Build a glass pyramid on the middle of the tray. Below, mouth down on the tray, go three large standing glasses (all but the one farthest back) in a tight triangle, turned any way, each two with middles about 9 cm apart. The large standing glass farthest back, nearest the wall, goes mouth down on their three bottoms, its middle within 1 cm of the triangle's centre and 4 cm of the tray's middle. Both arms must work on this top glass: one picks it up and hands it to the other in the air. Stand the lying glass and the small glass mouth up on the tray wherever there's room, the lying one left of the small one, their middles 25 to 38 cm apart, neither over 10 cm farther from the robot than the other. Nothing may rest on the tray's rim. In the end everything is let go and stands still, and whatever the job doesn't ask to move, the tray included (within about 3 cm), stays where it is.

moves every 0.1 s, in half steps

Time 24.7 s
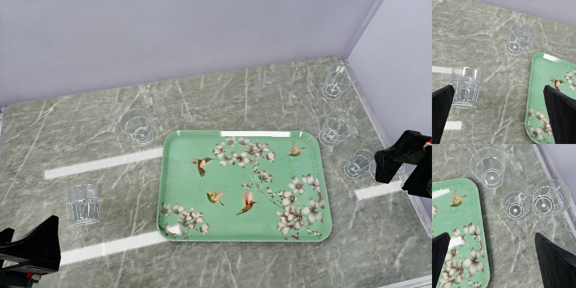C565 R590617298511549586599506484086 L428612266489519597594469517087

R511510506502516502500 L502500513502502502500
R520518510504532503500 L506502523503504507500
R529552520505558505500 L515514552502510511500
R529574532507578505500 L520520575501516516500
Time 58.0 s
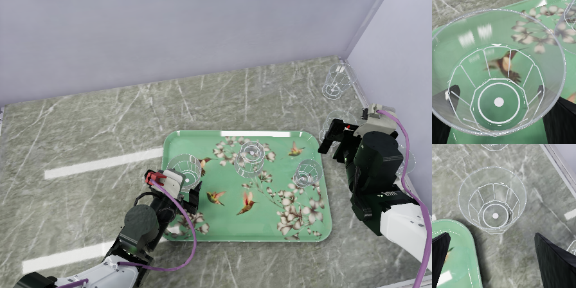C565 R586656328521537590597501477086 L485667305541518589591500458075

R501508527508498500500 L500514500504500501490
R505536548508498500500 L498526498
R508562563506498499500 L499532496
R510572565 L499528494500500500490
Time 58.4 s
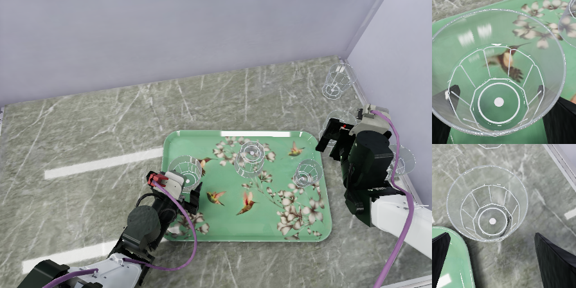C565 R588666333523538589597501475086 L485671305541518589591501458075

R506562566504494501500 L499520494
R500526563510494500500 L499514494
R495500566514492501500 L500514492
R493490556514492501500 L498514491
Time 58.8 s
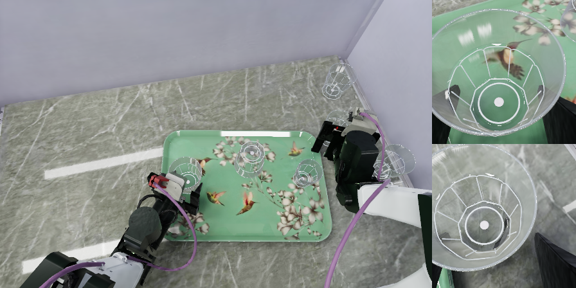C565 R590677337524541588596500473086 L485673305541518589591501458075

R493494546510492500500 L498510491
R493492535506492499500 L498506491
R492486531506492499500 L498506491
R491480527506492499500 L498508491
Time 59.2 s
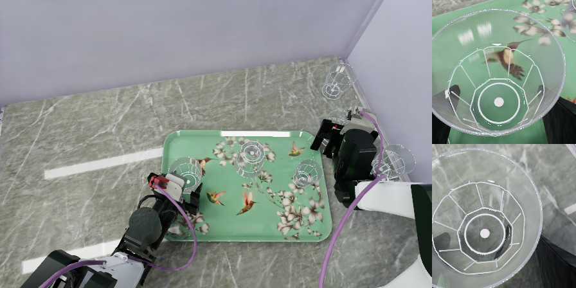C565 R590678339524540589596501473086 L485673306541517590591501458075

R491480525506492499500 L498508489
R492482523506492499500 L498510489
R491482525506492499500 L498510489
R492484521504494499500 L498510491
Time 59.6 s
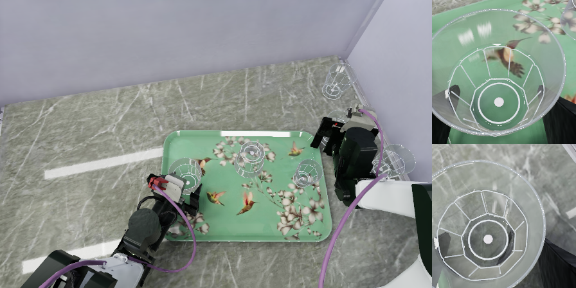C565 R590676341522538590597502475086 L485674305541517589591501458075

R495492513 L499506496
R497500504
R498506498
R500506498
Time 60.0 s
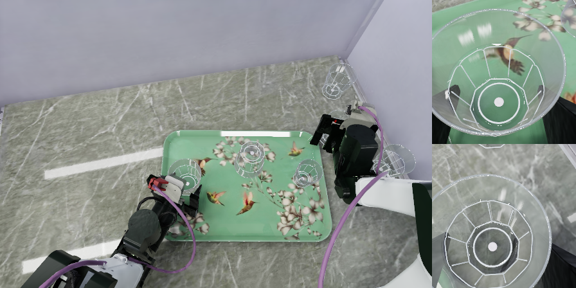C565 R589675343521537590597501477086 L484674305541518589591501458075

R500504498
hold
hold
hold
R500502498500500500460 L500502500498500502514
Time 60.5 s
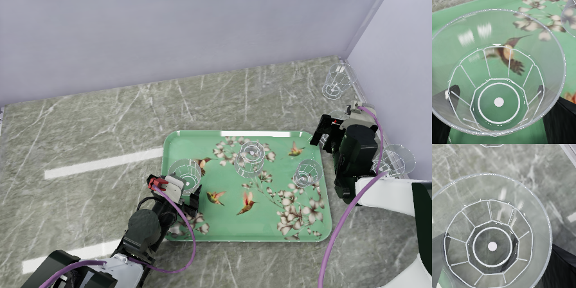C565 R589676343521537590597501477081 L484674305541518589591501458075

R500502498500500500460 L500502500498500502511
R500502498500500500460 L500502500498500502511
R500502498500500500460
R500502498500500500460
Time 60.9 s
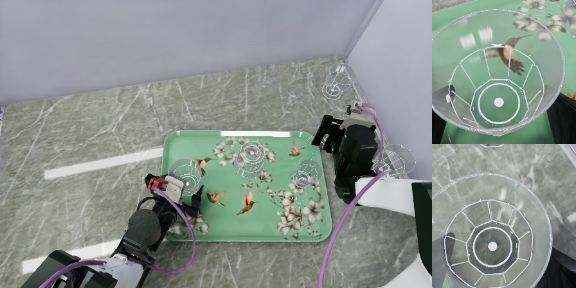C565 R589676343521537590597501477076 L484674305541518589591501458086

hold
hold
R501500496498500500490 L499498496
R501496494496500499490 L497494493
R503486493494500499490 L494486487
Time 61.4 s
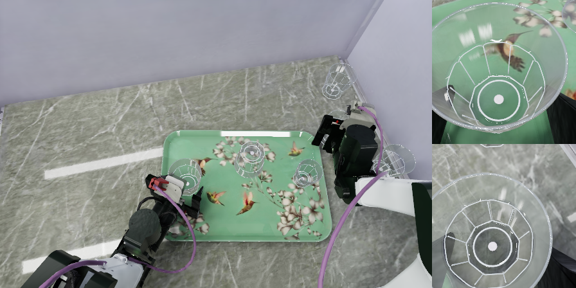C565 R589676343521537590597501477076 L484675304541520589591501458086

R506474491492500498490 L494478480498500500500
R506454489489500502490 L489464471
R506432489491502506490 L486452467
R489420484490508529490 L483446460500500500500
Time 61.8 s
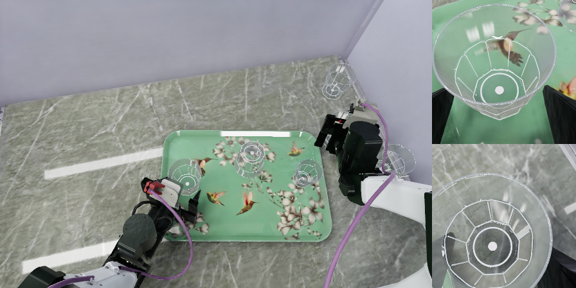C565 R590673341521543588597500476076 L482671300541520589591501458086

R470416476490514551490 L480448455
R447422459483522576490 L478448457500496502500
R429432444476530591490 L477448459500494502500
R419436432467534600490 L487446471504490501500
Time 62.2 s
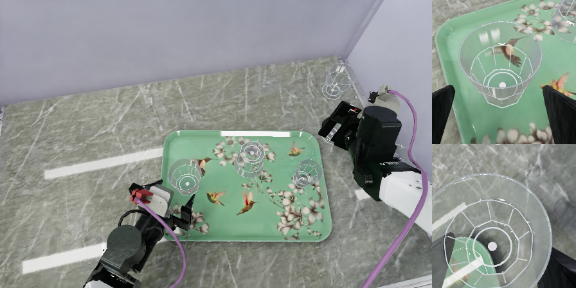C565 R585660337515552584590528467076 L479661295539518590591502460086

R415436425460538602490 L497444481506486499500
R412432418454540601490 L522440492508486489500
R409428413450540600490 L538438501508486481500
R405424411445542597490 L577422515503492454500
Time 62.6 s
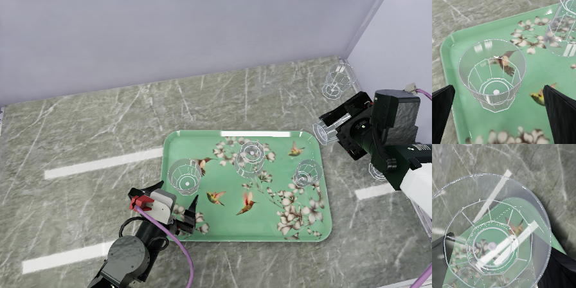C565 R576650331502569572562556445076 L483653293536513592593500463086

R403418408441542595490 L611402527500498427500
R405414413438542590490 L639402531489510406500
R409412411436540588490 L649428529479522398500
R419422421441536576490 L644452525467530396500
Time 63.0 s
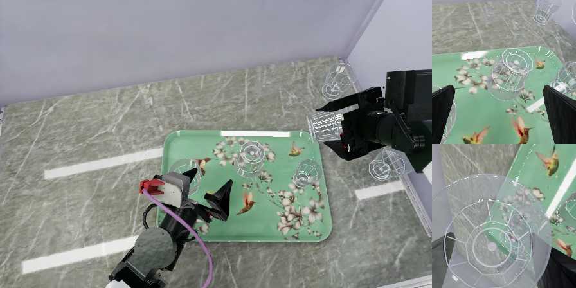C565 R565636324484580558525560424076 L503640297543501590584464460086

R428436429443532566490 L640456523465534396500
R443460444452522548490 L637448520463540393500
R455472457463514536490 L637440518464542391500
R468484465475508522490 L635436518465544394500
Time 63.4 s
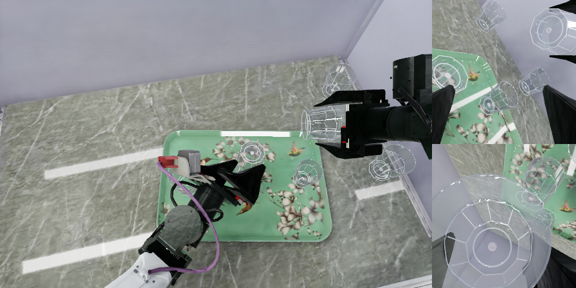C565 R560629320472584547504550413076 L521637303553493584553425461086

R477488473485502513490 L631434519465544396500
R482490478490500508490 L617438518471540407500
R481490480493498507490 L603442516475536416500
R483490482495498505490 L576456508483526438500
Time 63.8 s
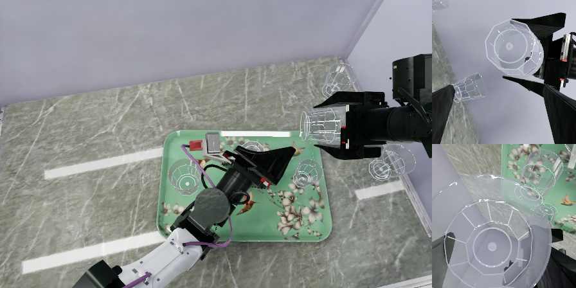C565 R559629319471584545501548412076 L538632308560481578512406468086

R483490482495498505490 L557466503490520455500
R483488482495498505490 L533474496497514473500
R485488485495498505490 L519476496501510482500
R490490488 L511480494502508488500
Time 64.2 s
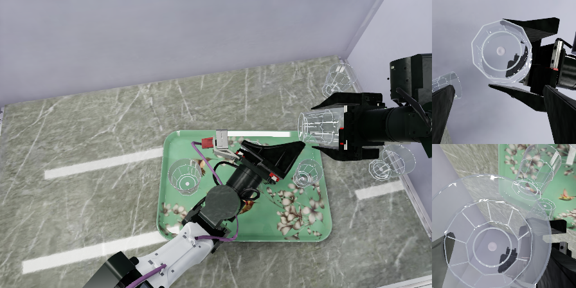C565 R557629317469585543501546411076 L543630309561477576498404472086

R495494493 L509486494504506491500
R499498496 L509488494503506493500
L511488494503506494500
L509492496503506496500
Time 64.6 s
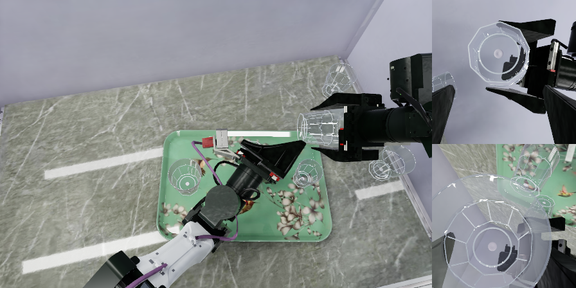C565 R557628317468585542501545410076 L543628309561475575496404471086

L509496496
L505498495
L503502496
hold
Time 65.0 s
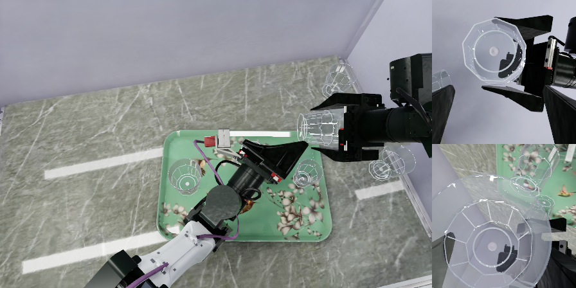C565 R557628317468585542501545410076 L544628308562473574494405470086

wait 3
L508504510498502502500
L517508516495504503500
L532502533495506505500
L542504545493508507500
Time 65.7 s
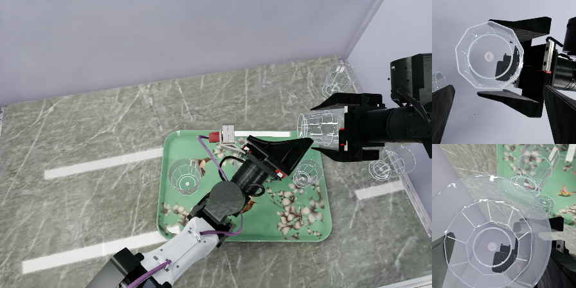C565 R557628316468585542501545411076 L547626310564471572492405469086

L542504547493506507500
L537508542493504507500
L526514535493502507500
L519510530493500505500
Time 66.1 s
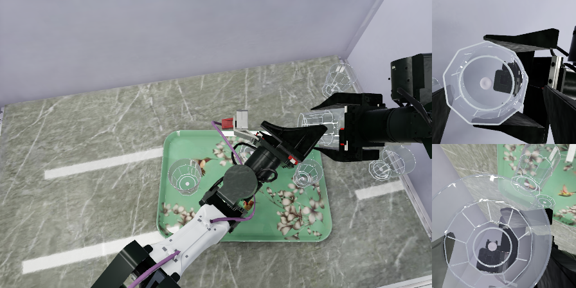C565 R557628317468585543501545411076 L553624315565471570492405469086

L514508525495500505500
L508506522495498503500
L505506517
L500508512
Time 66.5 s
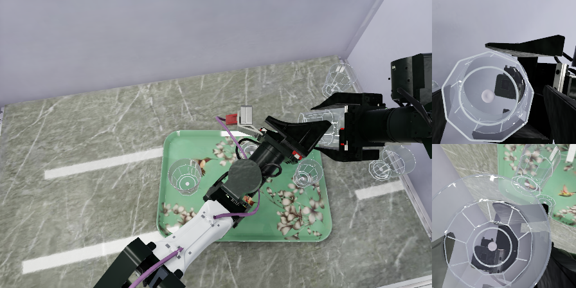C565 R557628317468585543501545411076 L555623317566472570492405470086

L498508510
L498508510
L498508510
L498508510
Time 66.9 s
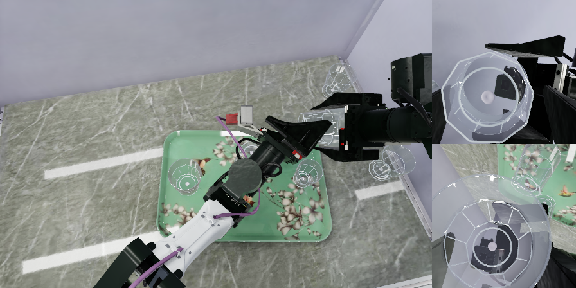C565 R557628317468585543501545411076 L555623317566472570492405470086

L498508510
L497508507
L497506507
L495506505
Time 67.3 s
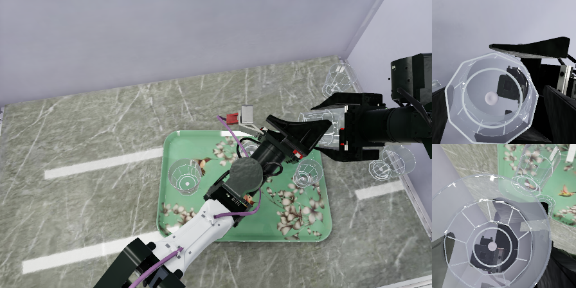C565 R557628317468585543501545411076 L555624318566474570493405471086

L495504505
L495500505
L495500505
L495500505
L495500503
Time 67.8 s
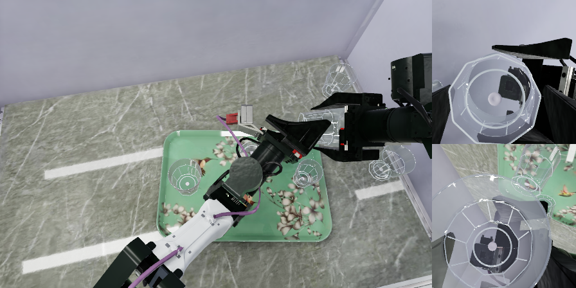C565 R557628317468585543501545411076 L555625318566474571493404471086

hold
hold
hold
hold
L500498498500502500460
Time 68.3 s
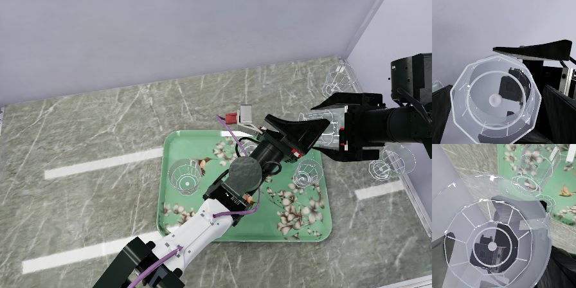C565 R557628317468585543501545411076 L555625318566474571493404471081

L500498498500502500460
L500498498500500500460
L500498500500500500460
L500498500500500500460
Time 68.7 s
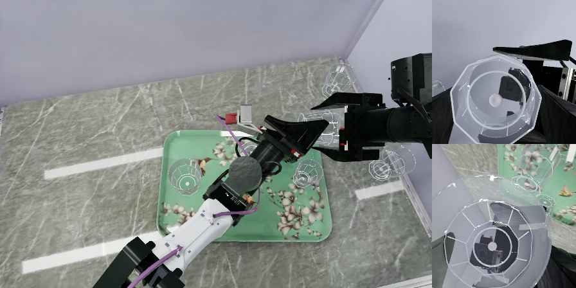C565 R557628317468585543501545411076 L555625318566474571493404471073

L500498500500500500460
hold
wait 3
R500502500500500500514
R500502500500500500511
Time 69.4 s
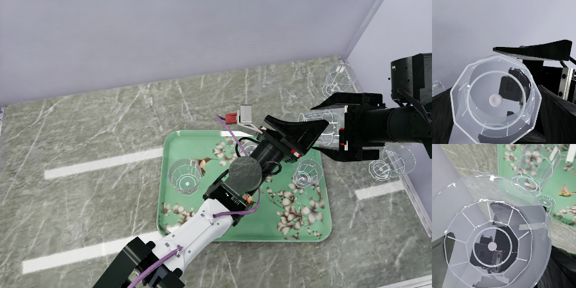C565 R557628317468585543501545411080 L555625318566475571494404472073

R500500500500500500511
L500496498
L498492498
L498492498
L498492498
R503500494 L496494499
R506496491498498500500 L494498501505502497490
R511490484 L489506504
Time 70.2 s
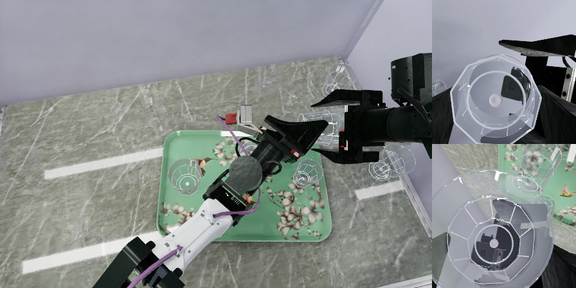C565 R557628317468584543501546411085 L555625319566475571494404472073

R516484479496498499500 L484514507504502499490
R527468475496496497500 L483536505504500511490
R536452472501496496500 L484556501502502523490
R557460480514494480500 L478576486501500547490
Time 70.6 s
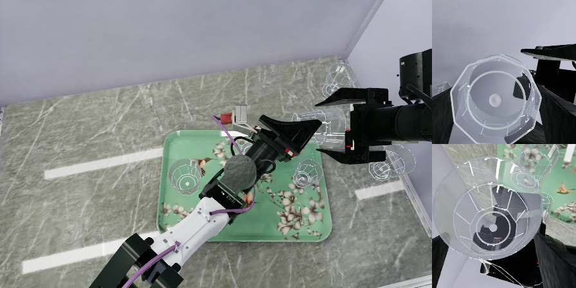C565 R559624316468584543503546411086 L552629320566477572498404472073

R572482487525492466500 L478582467501500569490
R588512486537486444500 L469576439501506592490
R605538492545482425500 L463542418503510602490
R621556495549480412500 L453506405509518603490
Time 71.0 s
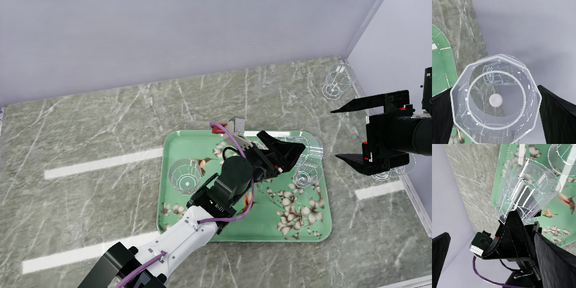C565 R568625311481582554520557420086 L546646315568511572537409479073

R630556502555478403500 L450504399510522606490
R635552505554478396500 L445532402508522607490
R637544508556480390500 L446566400505524613490
R640534514552480388500 L446584410505524613490
